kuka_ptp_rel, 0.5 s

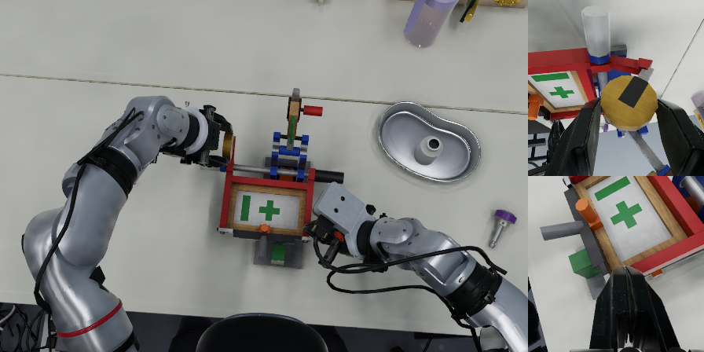R joints -45 -68 35 -28 75 54 16, 243 -58 86, 22 71 -67, 87 -45 -18, 0. L joints -123 48 -134 22 104 3 51, 352 72 131, 14 -47 -87, 98 -6 18, 41. Camera 68 2 925, 29 1 -96, 5 -100 0

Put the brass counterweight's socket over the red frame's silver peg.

R: PTP_REL {A1 -0.31, A2 0.08, A3 0.15, A4 -0.06, A5 0.67, A6 1.00, A7 -1.11}
L: PTP_REL {A1 2.22, A2 -1.92, A3 0.22, A4 3.57, A5 -0.11, A6 0.64, A7 0.82}
L: GRIP(0.0)
